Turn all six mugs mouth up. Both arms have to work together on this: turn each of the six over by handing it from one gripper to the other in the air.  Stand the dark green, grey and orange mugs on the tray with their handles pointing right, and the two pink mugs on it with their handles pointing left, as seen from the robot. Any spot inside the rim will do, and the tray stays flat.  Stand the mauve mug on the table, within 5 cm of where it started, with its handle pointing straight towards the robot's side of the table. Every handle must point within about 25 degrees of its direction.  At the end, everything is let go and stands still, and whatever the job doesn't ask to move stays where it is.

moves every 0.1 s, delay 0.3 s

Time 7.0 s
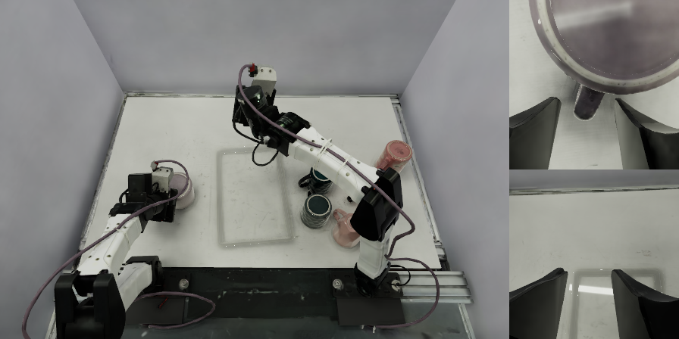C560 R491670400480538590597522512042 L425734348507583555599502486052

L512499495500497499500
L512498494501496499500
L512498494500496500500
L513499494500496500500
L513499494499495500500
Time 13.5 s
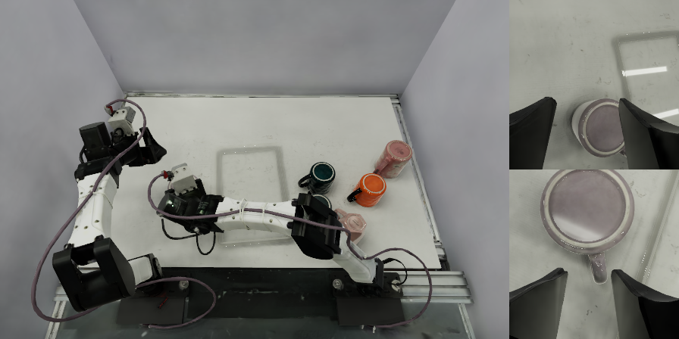C560 R447717348467560573591500541042 L423693380532552579593465485061

R501503502 L499496501
R501502501
R501502501
L500502499
R501502500 L501502499
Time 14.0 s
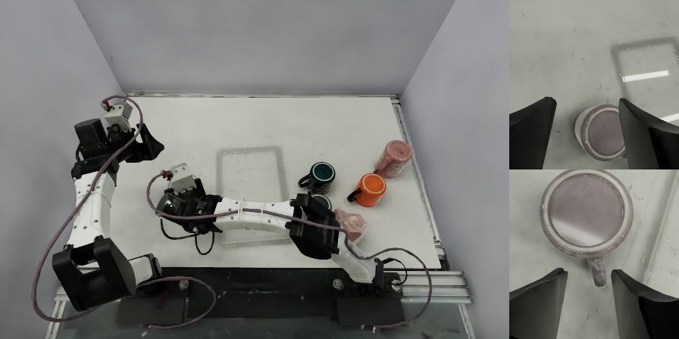C560 R446717349468559575592499540042 L422689381533549581593467483061

R501502500 L501502499
R501502500 L500502499
R501502500 L500502499
R501502500 L500502499
R501502500 L501502499
R501502500
R501502499
R501502499
R501502499
R501502500
R501502500
R501502500
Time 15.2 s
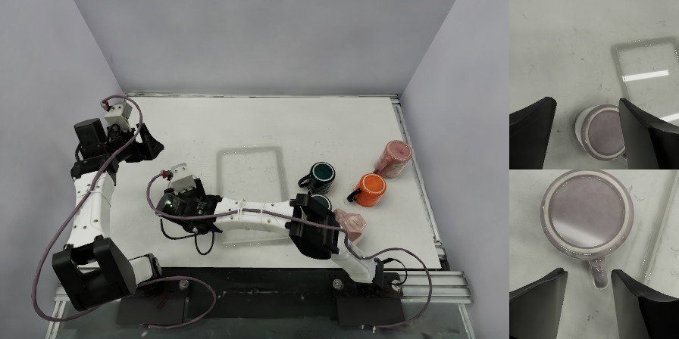C560 R446717349468558575592499540042 L422689381533549581593467483061

R501501499
R503502500500495500500
R504503502500490500500
R505503503500485500500
R499488505500481504500
R492484507502485509500
R486489507503488512500
R483487504503492512500
R482494505502494510500
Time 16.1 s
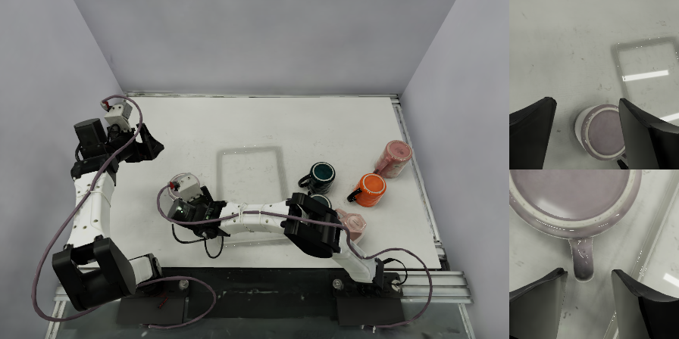C560 R452731348467564569587491549042 L422689381533549581593467483061

R480497510502496509500
R482499511502496507500
R486504511501497504500
R489502508500497503500
R489495506501497503500
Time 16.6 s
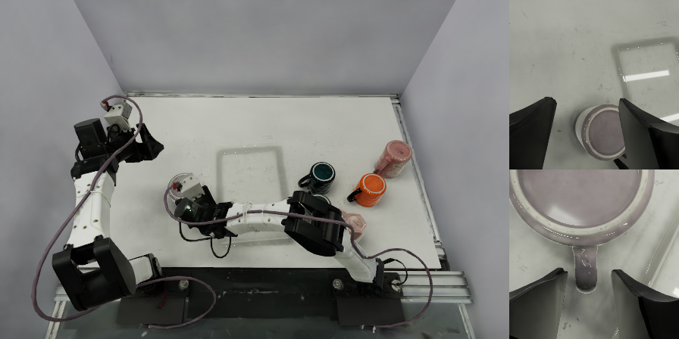C560 R450733350458560568584497554042 L422689381532549581593467483061

R488489506501497504500
R488487506501497505500
R489488506501497505500
R489488505501497504500
R490489505501497504500
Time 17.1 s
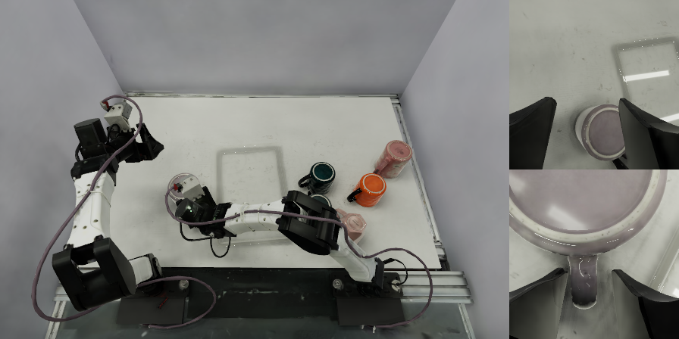C560 R449737351459561568584496554042 L422689381532549581593467483061

R491490504501498503500
R492490503501499503460
R493491502501499503460
R496495501500500502473
R501499501500500499485
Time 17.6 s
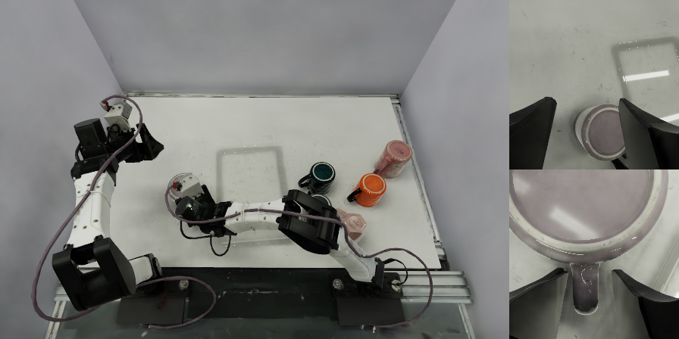C560 R448736352456560567583498556034 L422689381532549581593467483061

R501497502501501500485
R501497502501501500485
R501489502
R501480502
R501466503500501502490 L501500501501500499500
R501452505499501504490 L502500502502500499500
R500447505499501505490 L502500502
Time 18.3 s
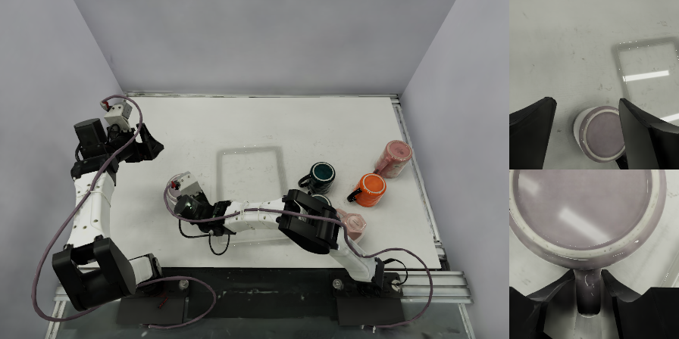C560 R446735352455559566582499557015 L422689381532549581593467483061

R501437510496501512490 L505500507506500496500
R501428514494501519490 L508498511509499494500
R497430512495501521490 L508497510509500494500
R495428515493502526490 L511490512511501493500
R496433513490501529490 L512484515515501492500
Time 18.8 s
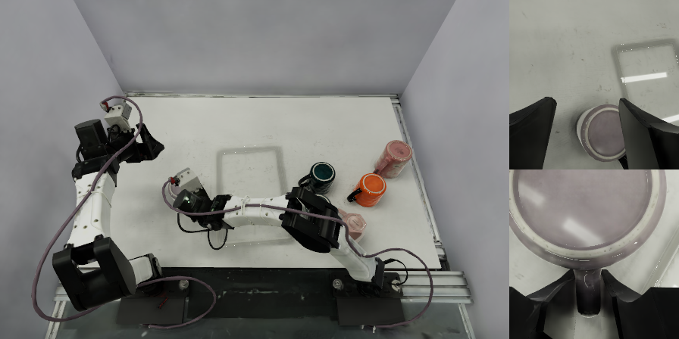C560 R449733353458565563582498558015 L422690382532548582592465484061

R500439511485500530490 L516484516516501490500
R505442512482501531490 L518484515517502489500
R509438513481502533490 L520480514518502489500
R512436511481501534490 L520478512518503489500
R515433509482501534490 L522480507517503490500
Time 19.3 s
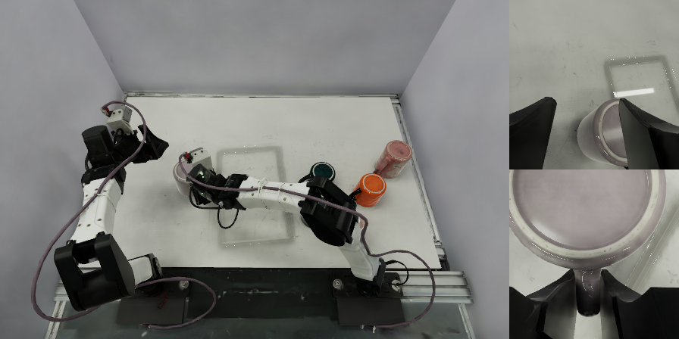C560 R453723360449567554582520553015 L425692385534538586589458484061

R516431510484500534490 L522481503517504491500
R508434506489499530490 L518483500514503493500
R509434506491498530490 L518484497514503494500
R510434505492498530490 L519483494514503495500
R511437503493497529490 L519486493513503495500
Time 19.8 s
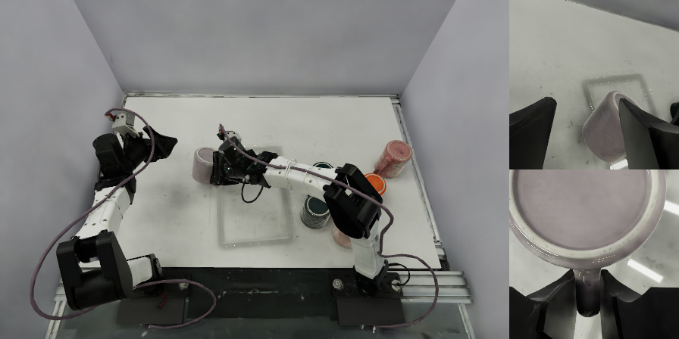C560 R466717368439568541579550535015 L432691388538522590583449477061

R516435506493497529490 L520488493513503495500
R518431508494497530490 L520488494513502495500
R515432504496496529490 L519488495512502496500
R516430501495496530490 L523486497512502495500
R517428499494495531490 L525484499513501494500
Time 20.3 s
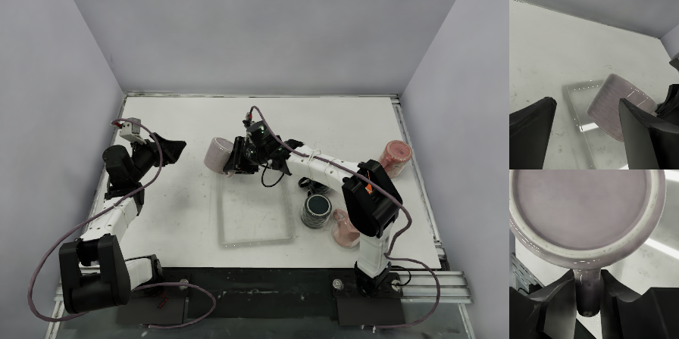C560 R477710374430563534570569519015 L439691385543510590578445468061

R511433495496493528490 L521487500511500495500
R512432494496493529490 L524490503509500494500
R511432492496493528490 L523490506509500494500
R508435488497492527490 L522490506508500494500
R508436488498492525490 L520491504508500494500
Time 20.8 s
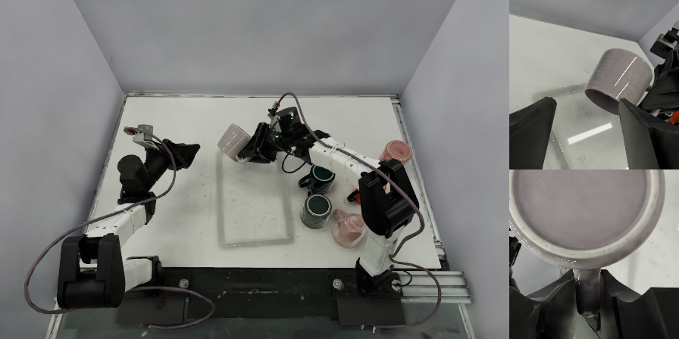C560 R488700380420552530555584503015 L450689383549499587572444459061

R506439487500492523490 L515490504507498494500
R505442485501491521490 L514490503507498495500
R504445485502491519490 L512492503506498495500
R503448485504491518490 L508493502505498496500
R502452484505491516490 L505495502504498497500
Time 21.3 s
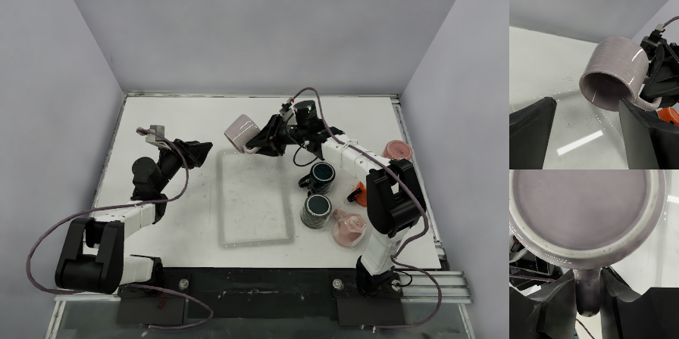C560 R493692382412540526539592489015 L460688384552491585567442453061

R502453484506492515490 L504495502504498497500
R503455484506492514490 L506496501504499497500
R504455484506492514490 L507498501504499497500
R504456484507492513490 L506497501503499497500
R503458483508492512490 L503497500503498498500
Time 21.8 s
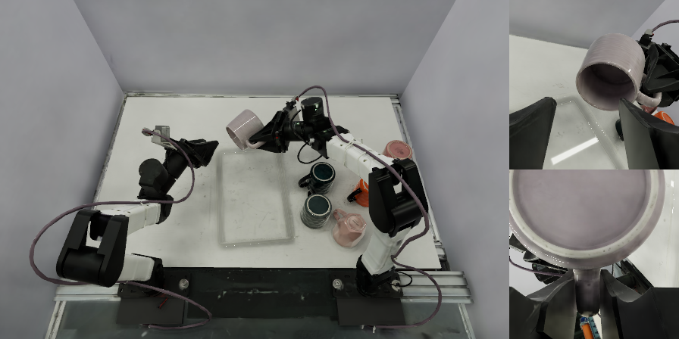C560 R495688383409533524530594483015 L464686384552486584564441451061

R501460482509492511490 L500496500503498498500
R500462481509492510490 L499497501502498499500
R499463481510492509490 L498498501
R500463482510492509490
R500463482510492508490
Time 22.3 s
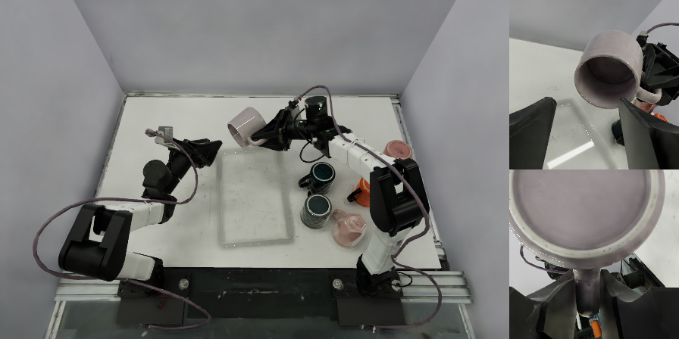C560 R496686384407530523525595480015 L466686384552483584563441449061

R499465484510493508490
R499471488509494507490
R499483493506496504490
R499497498502498502490
R499506501
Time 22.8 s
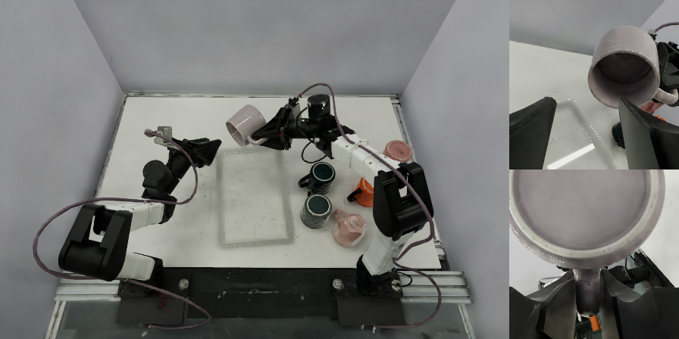C560 R497679380405524520521597486015 L466685385551482584563441450061

R499508503
R499508503498501498490
R499507504
R499506504
R499506504
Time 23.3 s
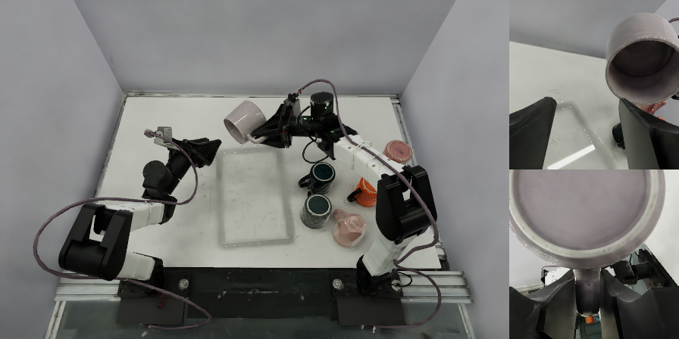C560 R497675378403519518517598492015 L466686385550482584563441450061

R499506504
R499506504
R499505504
R499503503
R499499502
R499496501
R499495501
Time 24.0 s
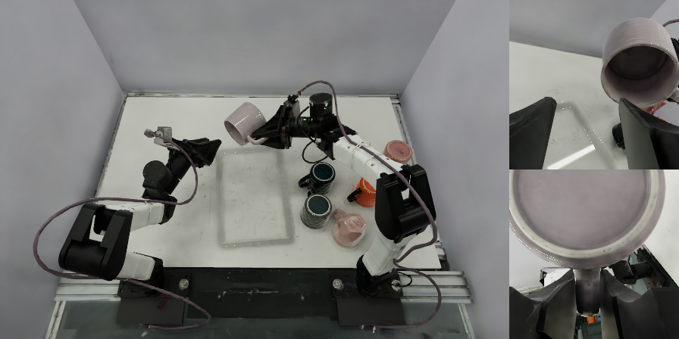C560 R497677379404521518519598489015 L466686385550482584563441450061

R500495501
R500495501
R500497500
hold
hold
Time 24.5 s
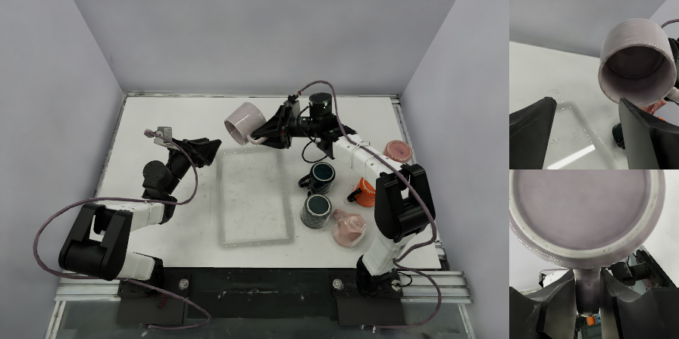C560 R496677379404521518519598490015 L466686385550482584563441450061

hold
L510500507501501500500
L520499514
L529496523501502500500
L531484531505501499500
L527476532507500499500
L523480530506499499500
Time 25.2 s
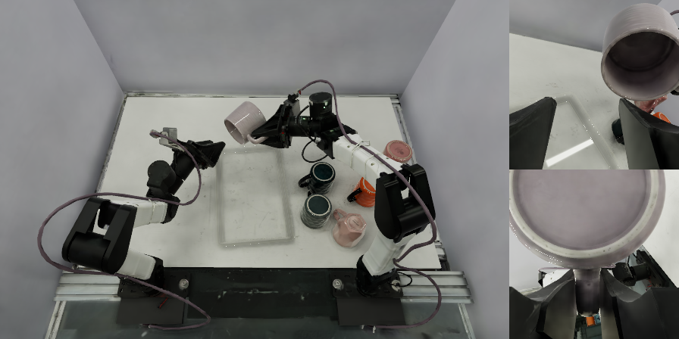C560 R496676380404521518519598490015 L470690386553486584562440450061

L517482525506498500500
L514484522505498500500
L509486518505498501500
L507487515504498501500
L504488511504498501500
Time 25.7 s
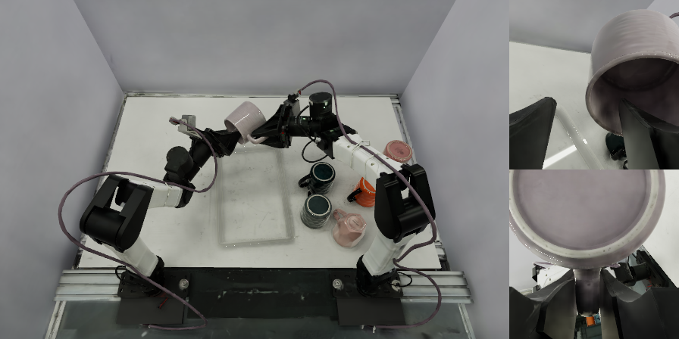C560 R496676380404521518519598490015 L481688395556484581560439447061

L502489510503498501500
L501490508503498501500
L501491508503498501500
L501491508503498501500
L501491508503499501500
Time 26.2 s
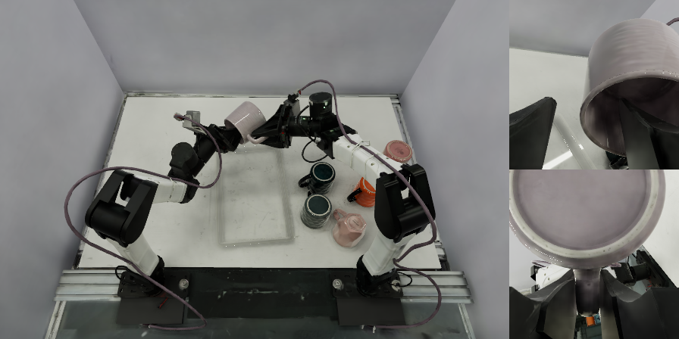C560 R496676380404521518519598490015 L483686397555482581559440446061

L500491506503499501500
L500495504
L499500502500499501460
L499501501499499501460
L499501501499500500460
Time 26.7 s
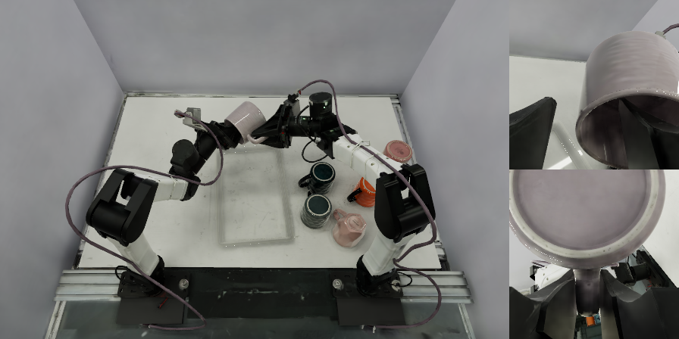C560 R496676380404521518519598490015 L484684399555480581560442445061

L500499500500500500477
L500498500501500499482
L500497499500500499492
L500497499500500498492
L500497500500500498492
